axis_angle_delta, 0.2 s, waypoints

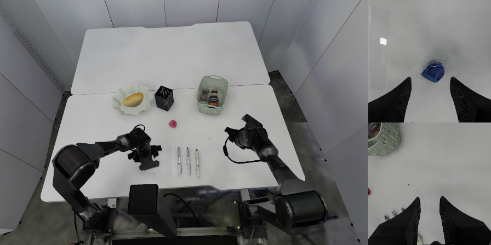R 275 -269 150, 40 5 -91, -52 -81 -28, 26. L 240 125 53, 5 5 -100, -29 96 4, 57. Camera -124 -49 963, 52 0 -86, -2 -100 -1

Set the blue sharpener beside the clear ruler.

right position: 0.0 0.0 0.0; gripper: 2.7
left position: 0.0 0.8 0.3; rotation: -0.39 -0.44 0.81 1.7; gripper: 5.8
